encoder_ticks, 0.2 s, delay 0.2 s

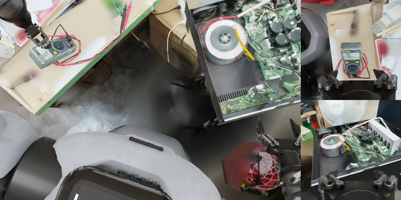R joints -117 72 71 136 23 -32 -38, 295 -326 141, 78 22 -59, 28 -96 1, 90. L joints 90 72 -2 -118 66 -11 -26, 308 398 168, 0 -1 -100, 51 86 -1, 88. Camera 109 -8 1002, 14 5 -99, 32 -95 0
713,2864,2852,3595,2313,1683,1621,90,3076,2864,2030,705,2797,1922,1749,88

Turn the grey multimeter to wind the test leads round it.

done
